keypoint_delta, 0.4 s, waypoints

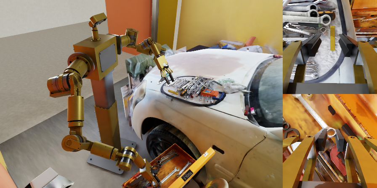R 108 1094 578, 45 89 2, 3 0 -100, 20. L 245 717 1229, 45 78 -43, -75 8 -65, 43. Camera 787, 0 56 83, 100 0 0

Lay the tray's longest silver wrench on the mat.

R460511502499501467494501506 L600452510465486461519490487
